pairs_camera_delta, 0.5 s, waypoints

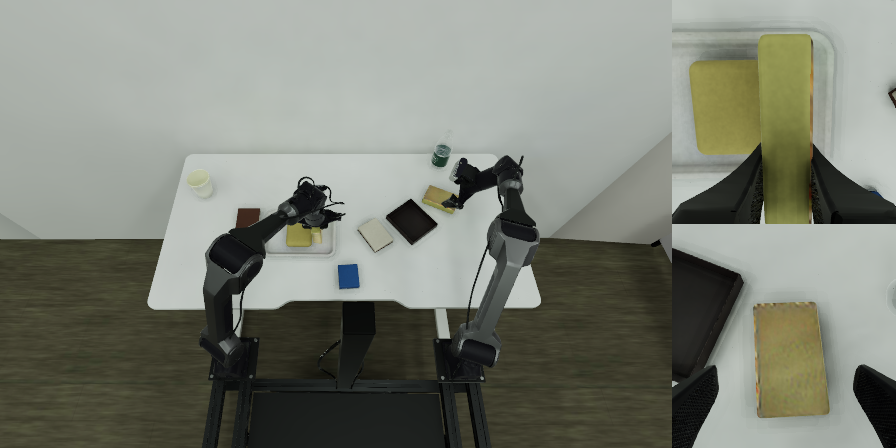R 384 -105 1161, -41 20 89, 51 -76 41, 99. L -59 2 1069, 3 31 95, 100 -2 -2, 25. Camera 1033, 1 -50 -87

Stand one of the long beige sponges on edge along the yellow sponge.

R: position x=+9 y=+5 z=+15 rotation rx=-0.1 ry=-0.2 rz=-2.3 grip=+1 | L: position x=-3 y=+1 z=+12 rotation rx=-0.1 ry=-1.6 rz=+0.3 grip=-25
